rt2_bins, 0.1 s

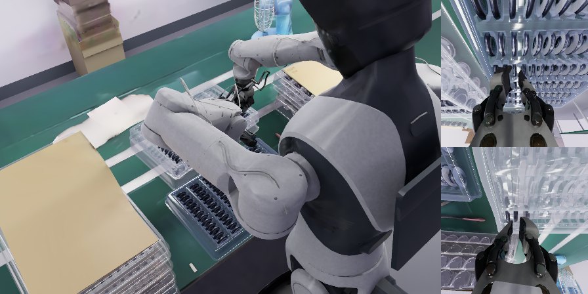R 544 -175 97, 0 0 -100, 100 10 0, 13. L 369 42 51, 0 -1 -100, -100 -2 0, 12. Camera -251 548 1061, 53 -41 -74, -61 -79 0

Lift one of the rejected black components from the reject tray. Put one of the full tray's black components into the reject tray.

0 128 128 126 128 128 128 230 128 128 126 128 128 128 230
